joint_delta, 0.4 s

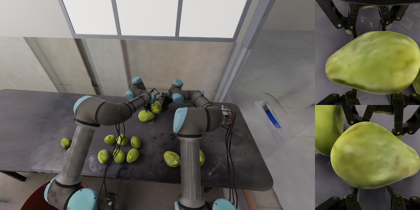R joints 94 -40 64 -115 -69 91, 764 -18 20, -2 35 -94, 100 6 0, 50. L joints 71 -39 65 -120 -110 -103, 771 87 19, -5 -35 -94, -99 12 1, 50. Camera -102 -17 949, 70 4 -71, 6 -100 1

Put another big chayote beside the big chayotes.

R500485492521500500501 L499485491520499500499
